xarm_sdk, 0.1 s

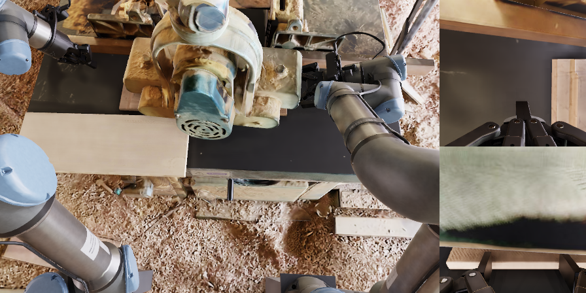R 623 -260 17, 0 90 -43, 100 0 1, 71. L 667 358 65, 15 -39 -91, 0 -92 39, 0. Camera 103 -94 878, 35 4 -94, 5 -100 -3
right.set_servo_cartesian([623.0, -259.9, 17.0, 179.1, -64.7, 91.0])
right.set_gripper_position(688)
left.set_servo_cartesian([667.1, 357.9, 64.9, 156.5, -7.9, 3.4])
left.set_gripper_position(0)

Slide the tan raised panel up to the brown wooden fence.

right.set_servo_cartesian([622.6, -250.7, 13.7, 180.8, -66.2, 89.5])
right.set_gripper_position(682)
left.set_servo_cartesian([667.1, 358.1, 64.7, 156.5, -7.8, 3.3])
